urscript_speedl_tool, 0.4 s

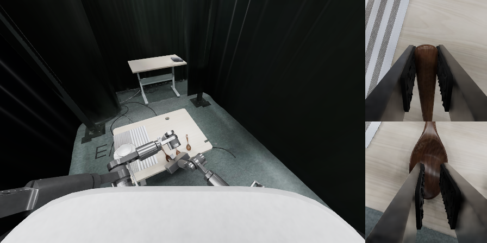R -95 869 419, -45 74 50, 74 0 67, 13. L -189 832 524, -36 88 30, 74 8 66, 17. Base. Camera 903, 0 72 69, 100 0 0

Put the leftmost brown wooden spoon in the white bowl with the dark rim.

speedl(in_tool([0.046, 0.086, -0.129, 0.00, 0.01, 0.00]), a=5) # right
rq_move(222) # right
speedl(in_tool([0.021, 0.004, -0.045, -0.03, -0.01, -0.01]), a=5) # left
rq_move(225) # left
set_base([0.000, 0.000, 0.000])
